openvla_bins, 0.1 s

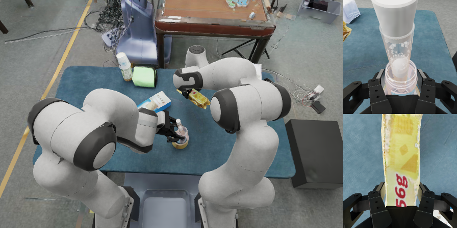R 108 -118 1201, -1 50 87, -66 65 -38, 52. L 51 92 1076, 81 24 54, 7 87 -49, 51. Camera 1107, 1 -50 -86

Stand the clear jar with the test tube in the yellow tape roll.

118 129 127 128 123 120 156 128 130 131 128 128 128 119
